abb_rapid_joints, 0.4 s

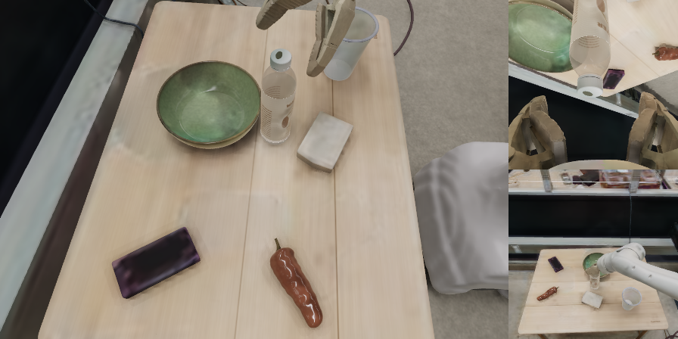R joints -37 46 78 89 -47 42 -178, 595 -32 224, 47 44 -76, -67 74 1, 99. Camera 614 338 554, 3 -46 -89, -100 -7 0
MoveAbsJ [-36.6,45.8,77.8,88.5,-46.8,41.5,-178.4], vmax, fine, tool0;
g_MoveTo 99.3;

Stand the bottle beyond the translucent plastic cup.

MoveAbsJ [-44.3,46.8,79.9,93.0,-45.7,37.0,-183.3], vmax, fine, tool0;
g_MoveTo 99.4;
